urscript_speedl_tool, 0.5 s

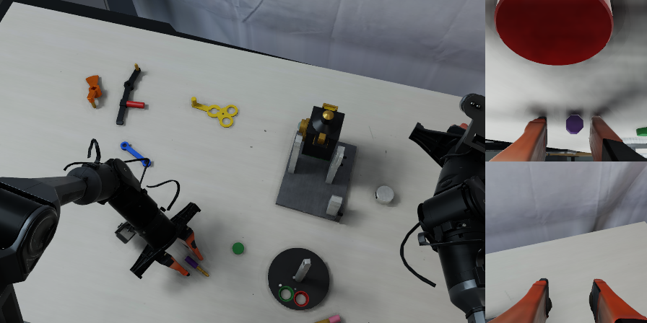R 339 602 321, 46 53 71, 84 -1 -54, 32. L -102 879 202, 54 71 -44, 62 1 78, 31. Camera 895, 0 91 42, 100 0 0

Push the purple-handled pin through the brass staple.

speedl(in_tool([0.000, 0.000, 0.000, 0.00, 0.00, 0.00]), a=5) # right
rq_move(172) # right
speedl(in_tool([0.001, 0.000, 0.000, 0.00, 0.00, 0.00]), a=5) # left
rq_move(177) # left
